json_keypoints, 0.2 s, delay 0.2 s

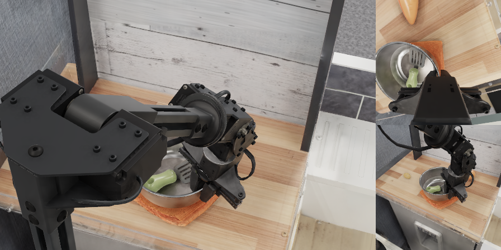R 256 -40 53, 10 17 -98, -45 -87 -20, 7. Camera -170 -163 684, 62 21 -76, 32 -95 0
{"arm": {"points": [244.3, -60.3, 170.4, 262.2, -28.0, 55.5, 250.3, -51.2, 50.2]}}

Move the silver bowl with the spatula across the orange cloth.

{"arm": {"points": [241.9, -62.5, 161.5, 263.8, -18.8, 49.1, 240.4, -61.6, 38.9]}}
